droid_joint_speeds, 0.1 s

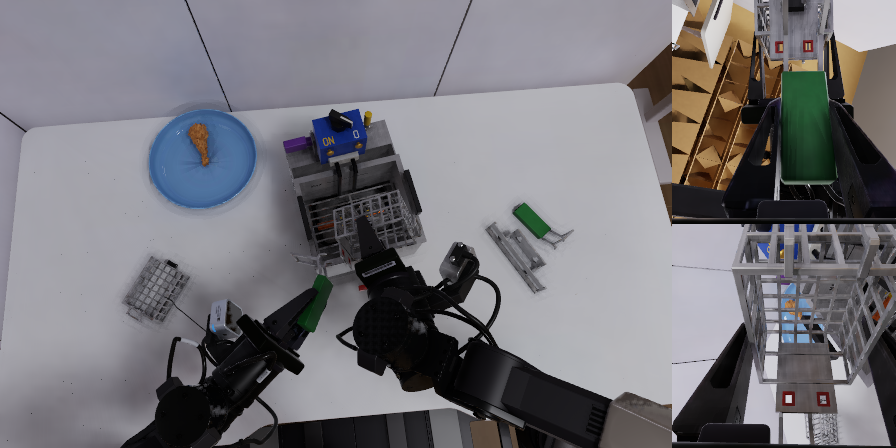R joints 59 98 -79 12 -45 97, 315 -41 239, 90 15 -41, -34 -35 -87, 62. L joints -56 84 -22 -67 6 -114, 237 40 243, 65 -76 3, 33 32 89, 28. Camera 168 20 837, 27 -3 -96, -10 -100 0

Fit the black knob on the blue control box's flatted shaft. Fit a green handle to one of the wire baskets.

[0.00, -0.01, 0.00, 0.00, 0.00, 0.00, 0.77, 0.01, 0.00, -0.03, 0.04, -0.01, -0.01, 1.00]
